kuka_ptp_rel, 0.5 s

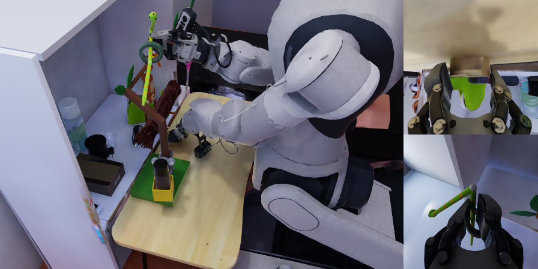R joints -84 -76 42 -121 -4 10 -24, 424 47 506, 84 38 38, 40 3 -92, 9. L joints 58 -108 -24 -29 -134 -22 18, 454 -108 4, 54 -25 -80, 39 92 -3, 65. Camera 53 802 957, 22 -69 -69, -95 -30 0

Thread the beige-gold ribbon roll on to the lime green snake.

R: GRIP(0.0)
L: PTP_REL {A1 0.11, A2 0.26, A3 0.08, A4 -0.56, A5 0.22, A6 -0.22, A7 0.28}
L: GRIP(23.9)
